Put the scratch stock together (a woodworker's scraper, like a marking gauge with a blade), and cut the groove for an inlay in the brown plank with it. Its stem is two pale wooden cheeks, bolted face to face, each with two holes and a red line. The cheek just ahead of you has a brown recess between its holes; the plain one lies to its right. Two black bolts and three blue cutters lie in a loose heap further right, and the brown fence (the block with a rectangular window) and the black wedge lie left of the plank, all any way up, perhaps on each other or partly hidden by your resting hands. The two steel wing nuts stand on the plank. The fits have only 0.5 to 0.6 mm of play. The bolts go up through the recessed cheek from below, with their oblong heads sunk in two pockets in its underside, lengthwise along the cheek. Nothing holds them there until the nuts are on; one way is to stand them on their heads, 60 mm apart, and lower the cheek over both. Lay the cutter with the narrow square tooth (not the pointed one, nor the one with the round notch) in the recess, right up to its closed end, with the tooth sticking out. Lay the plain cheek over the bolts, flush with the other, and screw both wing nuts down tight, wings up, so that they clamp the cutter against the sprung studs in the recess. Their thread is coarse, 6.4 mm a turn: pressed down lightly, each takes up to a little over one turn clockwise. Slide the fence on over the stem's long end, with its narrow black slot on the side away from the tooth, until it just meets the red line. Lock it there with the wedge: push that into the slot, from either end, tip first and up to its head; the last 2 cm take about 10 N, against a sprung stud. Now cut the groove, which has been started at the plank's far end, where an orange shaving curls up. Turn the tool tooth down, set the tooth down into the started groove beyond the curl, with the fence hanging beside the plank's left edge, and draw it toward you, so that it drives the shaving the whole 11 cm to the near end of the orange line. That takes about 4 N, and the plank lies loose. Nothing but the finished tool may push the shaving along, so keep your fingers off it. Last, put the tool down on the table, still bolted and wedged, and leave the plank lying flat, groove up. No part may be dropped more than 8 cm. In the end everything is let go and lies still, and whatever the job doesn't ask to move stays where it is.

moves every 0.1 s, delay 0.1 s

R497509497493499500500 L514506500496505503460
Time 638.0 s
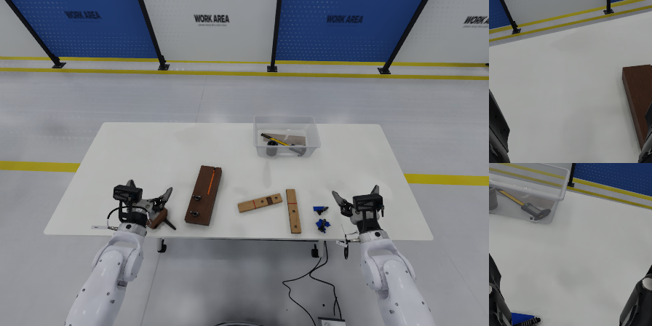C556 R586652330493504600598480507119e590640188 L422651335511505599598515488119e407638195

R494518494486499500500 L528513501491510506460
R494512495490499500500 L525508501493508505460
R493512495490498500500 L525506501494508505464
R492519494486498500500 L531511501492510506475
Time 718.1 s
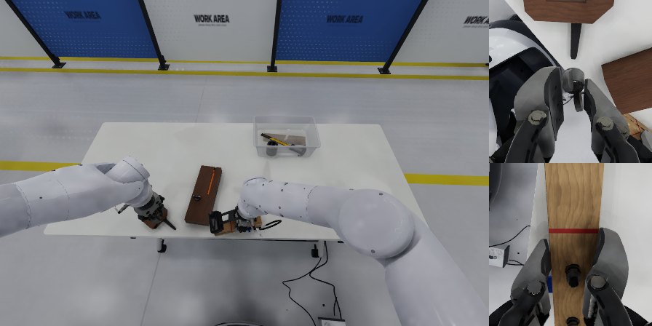C556 R488697311470595493478500598038e553585276 L422677314500600500553500585017e393563261

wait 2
R499500500500500500514
R499500500500500500511
R499500499500500500509
hold
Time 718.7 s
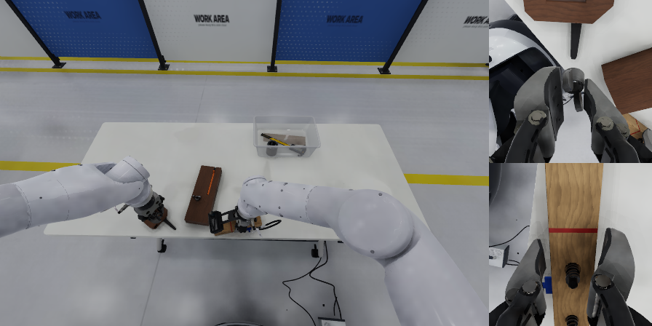C556 R488697311470595494478500598048e553585275 L422677314500600500553500585017e393563261

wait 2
R490503498
R483505496
R481505495
R490503499
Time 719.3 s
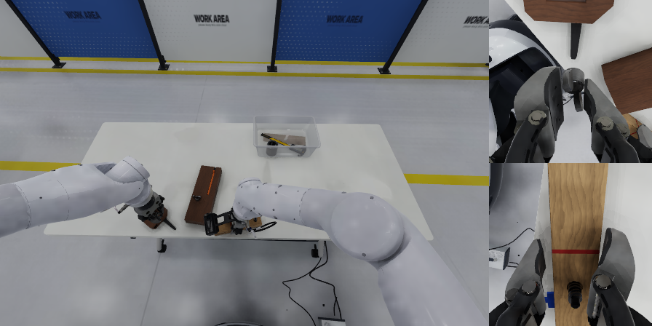C556 R482698309470595493478500598048e550587275 L422677314500600500553500585017e393563261

R492502500
R492502499e499510498
R490502497e499511498
R491502497
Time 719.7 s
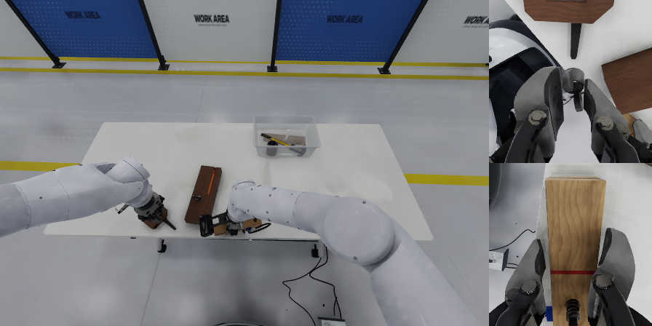C556 R479699309471595494478500598048e548589274 L422677314500600500553500585017e393563261

R493502500
R493502499
R493502499
R495502499
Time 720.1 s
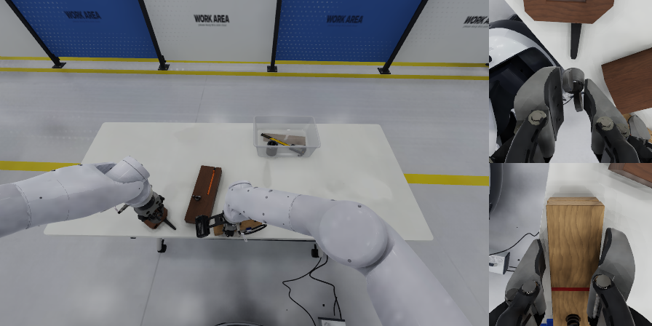C556 R476700308470595494478500598048e546592273 L422677314500600500553500585017e393563261

R498501499e502506499
Re504504500
hold
hold
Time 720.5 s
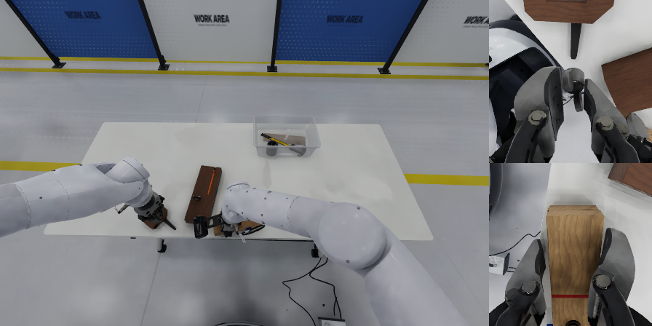C556 R475700308470595494478500598048e546593273 L422677314500600500553500585017e393563261

hold
R501500500500501500460
R501500501500501500460
R500500501500500500462
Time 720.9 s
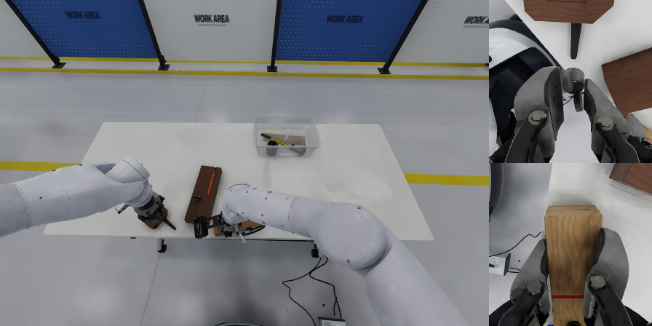C556 R475700308470595494479500598039e546593273 L422677314500600500553500585017e393563261

R500500501500500500462
R500500501500500500462
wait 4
R499500499500500500516
R499500499500500500516
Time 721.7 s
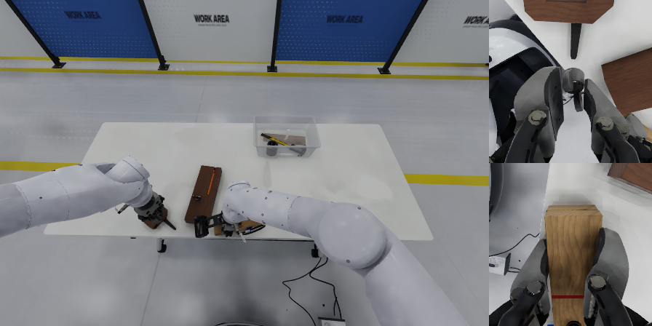C556 R476700308470595493479500598039e546593273 L422677314500600500553500585017e393563261

R500500499500500500514
hold
hold
hold
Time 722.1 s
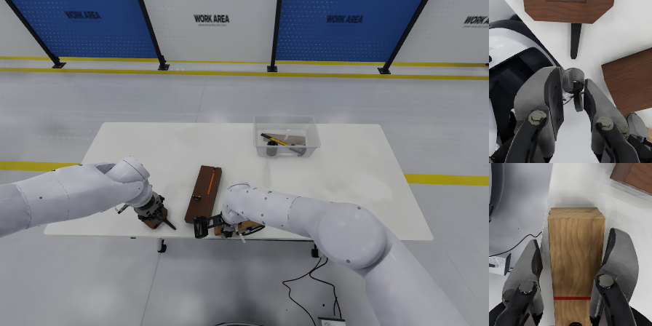C556 R475700308470595493479500598053e546593273 L422677314500600500553500585017e393563261

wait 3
R500486501
R500472501
R499464502
R499465500 Le511488507
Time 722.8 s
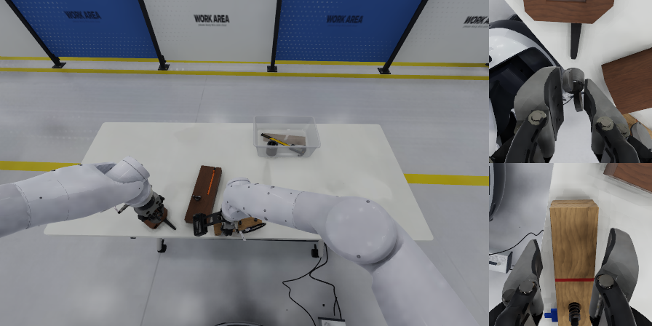C556 R476693308470595493479500598053e549589274 L422677314500600500553500585017e393563262

R498479499494521499500e514498503 Le514485508
R498493500487543498500e514514500 L498498501
R497500495483550498500
R497500497483550497500
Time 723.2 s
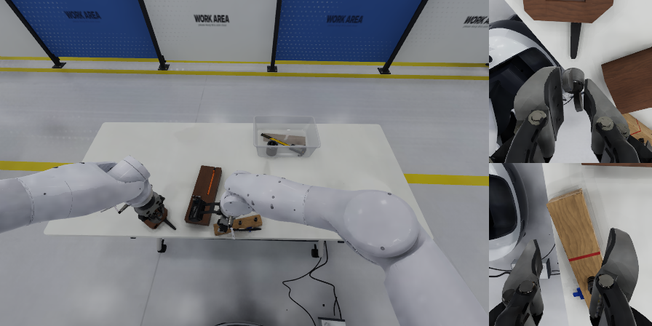C556 R476686308471595494520512597053e554588275 L422677314500600500553500585017e396560263

R498500499484550497500 Le513488507
R499501500484550497500e508523496 Le515486508
R499500499484550497500e508526494 L498499501
R497500497483551499500
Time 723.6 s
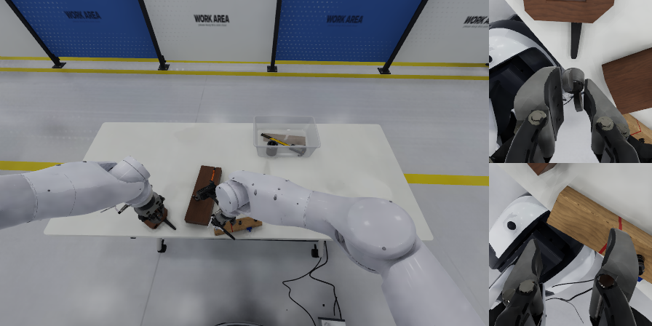C556 R476686308472596494580527553053e556594274 L422677314500600500553500585017e399557265

R497500498486543499500 L515502499
R498500500489535499500 L529504499e521496513
R498500500490532499500 L539505499e525497515
R498501499493520499500 L524504499
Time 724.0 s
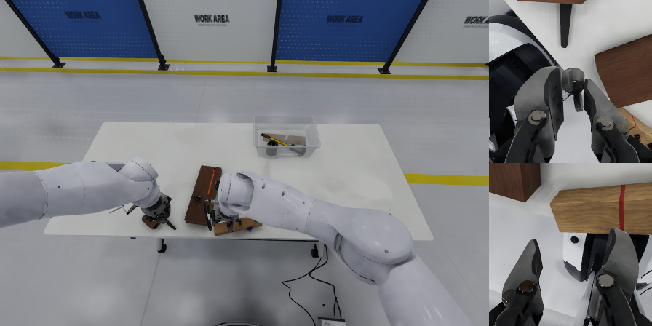C556 R476686308471595494595529492053e557602272 L430678314500600500552500585017e403557267

R498501499493521499500 L525504498
R498500500491529498500 L530505499
R505501504490535495500e495470510 L539505498
R508503504492529494500e496477507 L525504499
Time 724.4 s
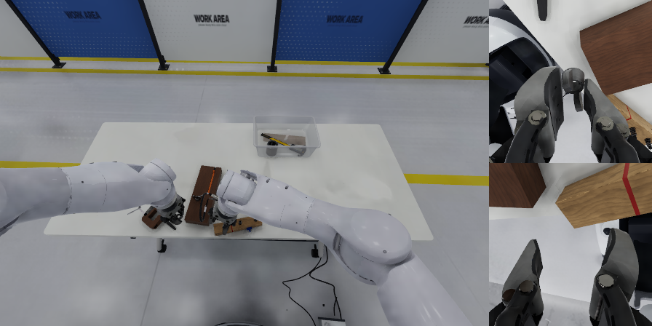C556 R473685307467594492589528463053e557601272 L441679314500600500552500585017e409558271

R524502505494525493500e512484506 L525504499
R537501505497519494500 L530505500
R542500505500513495500 L538506500
R523499500499507498500 L525505500
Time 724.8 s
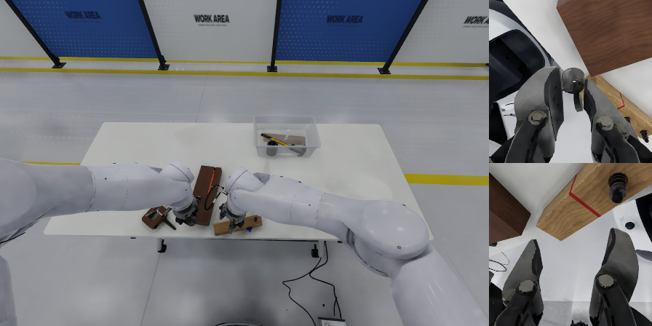C556 R484686309472596495574518436053e563596274 L453681313500600500553500585017e416559274

R521498499499507499500e517487502 L525504500500499500490
R530499500499510498500e522482502 L530505501e526502508
R542500506500511495500 L538506500
R526500502499507497500 L524504500
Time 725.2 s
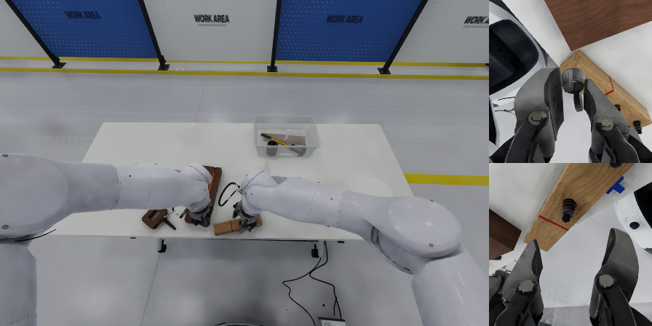C556 R495685309474596497565515426053e572592274 L465682312501600499552500586017e424561277

R523499501499508498500 L524504500
R530498501499511497500e518483499 L530505501
R539499504499512496500e521480498 L538506500
R527499504500506496500 L525505501
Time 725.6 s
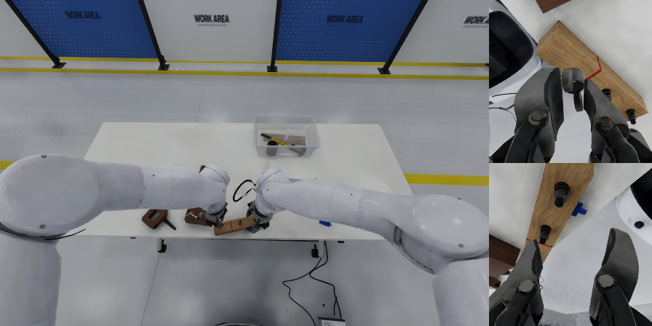C556 R506684309477597498554511417053e580588273 L477683312500600499552500586017e432563278

R527500502500507497500 L524505500
R531499501499510497500 L530505500
R539499503499512496500 L538505499
R524499502500508498500 L525504500
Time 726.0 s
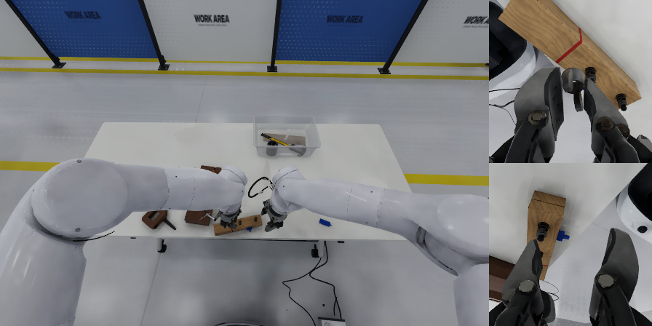C556 R519684310481598499544508410053e588585271 L488685311500600499552500586017e440567279

R525499502500508498500 L510503501
R531499501499510497500e515488494 L500502501
R539499503499512496500e517488493
R526499503499508497500
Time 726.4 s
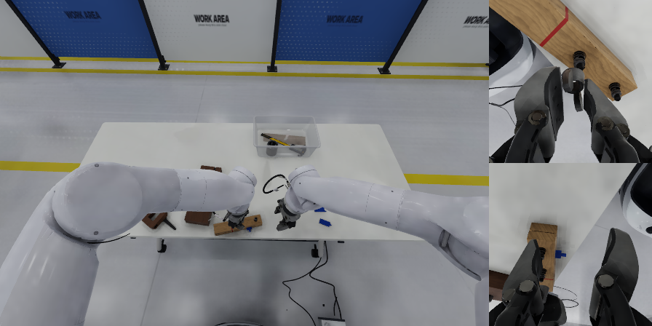C556 R531683310484599500531505405053e594582269 L493685311501600499552500585017e444568279

R526499502499508498500
R531499502499510497500
R538499503499512496500
R525499502499508498500
